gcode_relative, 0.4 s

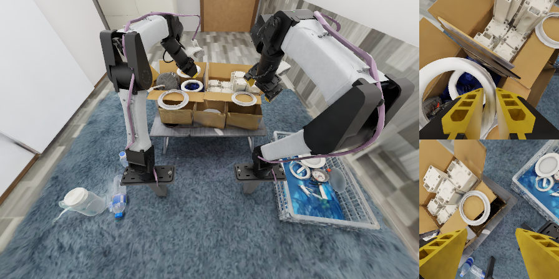R 227 -217 490, 39 -17 -90, -77 -60 -22, 78. L 426 46 451, 18 -50 -84, -88 -46 8, 17. Camera -248 -3 799, 61 -3 -79, -3 -100 2

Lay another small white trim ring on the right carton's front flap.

T1 G91 G1 X-2.3 Y22.1 Z-0.5 A14.3 B-7.8 C1.3 S78.3
T2 G91 G1 X-23.1 Y-8.9 Z41.6 A-9.2 B11.4 C6.8 S10.1
